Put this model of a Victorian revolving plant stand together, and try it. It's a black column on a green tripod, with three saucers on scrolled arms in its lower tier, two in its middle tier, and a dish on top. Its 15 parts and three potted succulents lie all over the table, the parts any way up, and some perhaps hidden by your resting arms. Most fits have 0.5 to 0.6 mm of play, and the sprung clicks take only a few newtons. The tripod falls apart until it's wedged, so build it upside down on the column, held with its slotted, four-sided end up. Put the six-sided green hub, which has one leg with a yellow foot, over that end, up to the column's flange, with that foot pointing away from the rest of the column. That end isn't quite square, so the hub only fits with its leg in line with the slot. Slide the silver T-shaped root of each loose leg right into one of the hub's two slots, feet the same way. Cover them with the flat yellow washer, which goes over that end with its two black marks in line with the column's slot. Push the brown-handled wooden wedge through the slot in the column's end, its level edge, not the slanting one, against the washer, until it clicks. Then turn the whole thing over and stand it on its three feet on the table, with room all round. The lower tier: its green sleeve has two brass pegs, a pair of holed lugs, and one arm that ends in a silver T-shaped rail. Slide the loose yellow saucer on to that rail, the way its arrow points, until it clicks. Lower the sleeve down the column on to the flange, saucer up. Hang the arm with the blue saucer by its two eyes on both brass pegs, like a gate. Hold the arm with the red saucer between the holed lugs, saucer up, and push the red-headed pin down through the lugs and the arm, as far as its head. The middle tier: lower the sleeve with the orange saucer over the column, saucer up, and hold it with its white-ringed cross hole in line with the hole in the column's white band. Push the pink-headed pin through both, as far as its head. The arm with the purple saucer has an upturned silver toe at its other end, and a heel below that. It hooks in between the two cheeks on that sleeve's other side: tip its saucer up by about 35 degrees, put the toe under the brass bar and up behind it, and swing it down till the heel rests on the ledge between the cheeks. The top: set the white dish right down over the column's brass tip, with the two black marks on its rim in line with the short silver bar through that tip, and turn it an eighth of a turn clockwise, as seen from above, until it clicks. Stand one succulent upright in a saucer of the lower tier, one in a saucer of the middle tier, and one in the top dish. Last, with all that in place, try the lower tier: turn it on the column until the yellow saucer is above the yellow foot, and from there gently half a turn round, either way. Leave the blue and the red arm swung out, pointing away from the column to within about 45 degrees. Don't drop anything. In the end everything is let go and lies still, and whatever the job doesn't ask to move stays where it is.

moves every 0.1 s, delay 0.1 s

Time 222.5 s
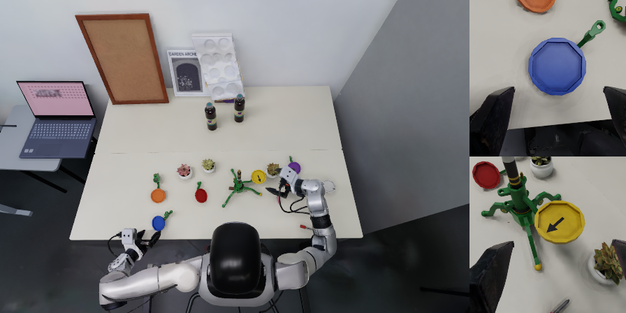C563 R539724334425553538546501589081e579710272 L423746289530555578593464491073e426679242

L502503505
L504507510500501501500
L506510512
L506512509e500514491
L504511507499501501500e501513489
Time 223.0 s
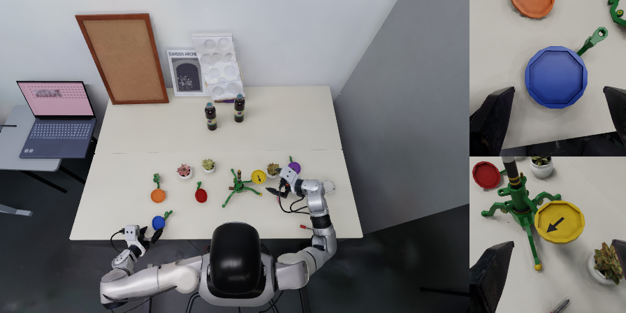C563 R539724334425553538546501589081e579710272 L425748294530554578593464490073e426681242

L503509508
L503506510499503502500
L503507506
L502506506
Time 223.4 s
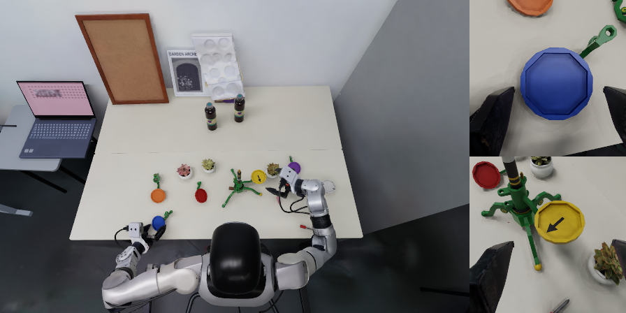C563 R539724334425553538546501589081e579710272 L426751296530555578593464489073e426685240

L502505507e501509496
L501503505e501507495
L500502502
L500501501498501501460
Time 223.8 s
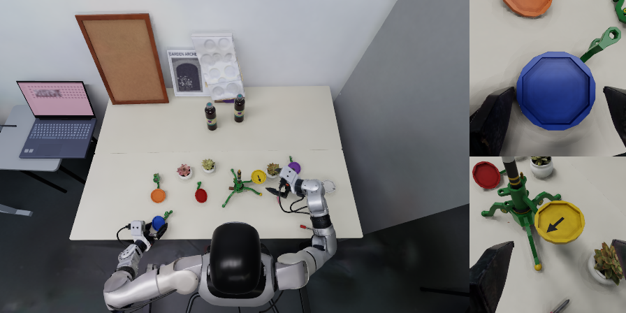C563 R539724334425553538546501589081e579710272 L427752298531554578593464489073e426687239

L500501501499501500460
L501499501500501500460
L500500501500501500460
L500499501500501500460
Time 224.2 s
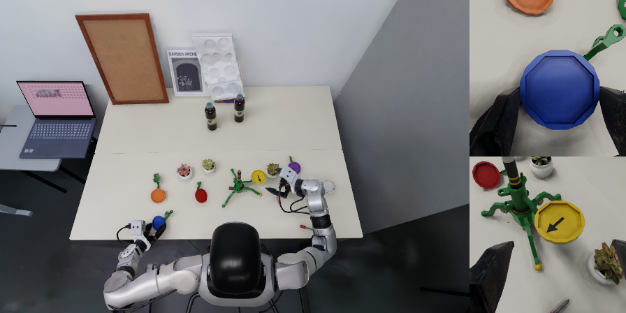C563 R539724334425553538546501589081e579710272 L427753298530555578593464489061e426687239

hold
hold
L500497501
L500494501
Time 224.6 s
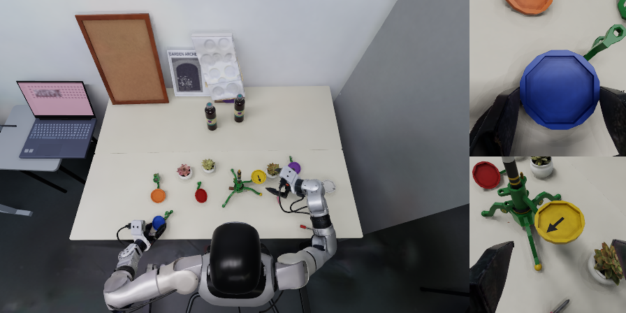C563 R539724334425553538546501589081e579710272 L427753298531556577593464489061e426686239

L500486501
L500480503
L500471506503498499490
L501465510505499499490e505481490
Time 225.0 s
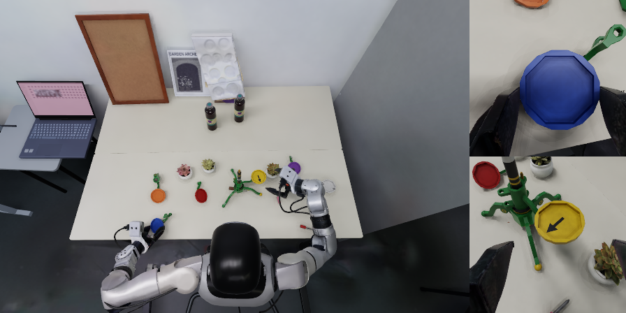C563 R539724334425553538546501589081e579710272 L426749294530560574593465490061e426682239

L501472514507499499490e504490489
L501480516507501500490
L502493507503501500490
L500496504
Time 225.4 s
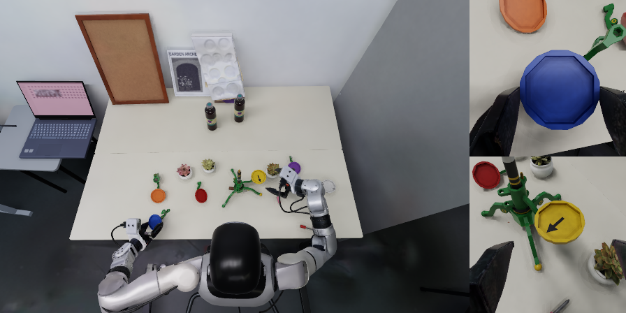C563 R539724334425553538546501589081e579710272 L426743297530557577593465490061e427678237

L500497502
L500498502
L500498501
L500498501
hold
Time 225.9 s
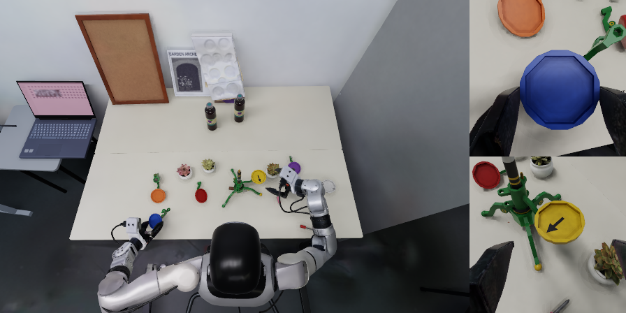C563 R539724334425553538546501589081e579710272 L426742298530556577593465489061e427678238

hold
hold
hold
L504496500502503501490
L508493499504507501490
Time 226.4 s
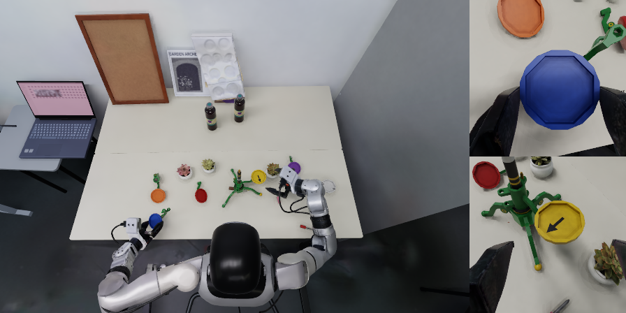C563 R539724334425553538546501589081e579710272 L427742298530555578593465489061e427678237

L516490499506513501490
L520489500507516501490
L523490502509518502490
L525492503510519502490
